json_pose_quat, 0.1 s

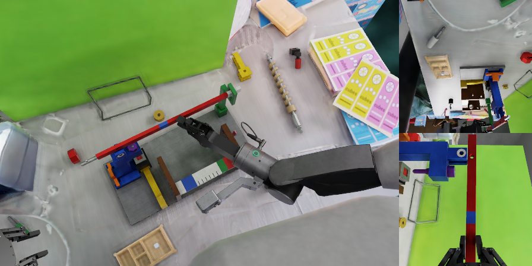R 400 5 192, 78 62 -3, 3 1 100, 16. L 240 337 242, 11 -71 -69, 99 14 1, 32. Camera 117 64 928, 32 -11 -94, -32 -95 0
{"right": {"position": [0.400, 0.005, 0.192], "rotation": [0.302, 0.315, 0.645, 0.627], "gripper": 0.016}, "left": {"position": [0.240, 0.337, 0.242], "rotation": [0.298, 0.605, 0.693, -0.255], "gripper": 0.032}}

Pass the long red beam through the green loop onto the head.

{"right": {"position": [0.400, 0.006, 0.189], "rotation": [0.302, 0.313, 0.644, 0.629], "gripper": 0.000}, "left": {"gripper": 0.034}}
